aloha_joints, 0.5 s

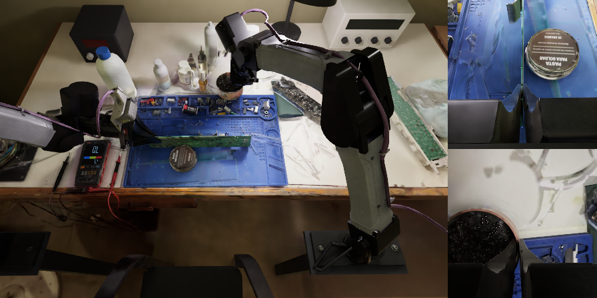R joints 34 131 109 -35 26 30, 484 -174 62, 65 -8 -75, -8 -100 4, 4. L joints -37 112 47 40 49 21, 280 71 47, 2 -96 -27, -100 -1 -1, 2. Camera -77 -108 628, 49 -1 -87, 0 -100 1
[-0.644, 1.955, 0.821, 0.693, 0.864, 0.362, 0.02, 0.588, 2.280, 1.896, -0.606, 0.446, 0.520, 0.04]

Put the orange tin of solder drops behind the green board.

[-0.652, 1.955, 0.817, 0.674, 0.855, 0.361, 0.00, 0.653, 2.094, 1.674, -0.448, 0.263, 0.280, 0.00]
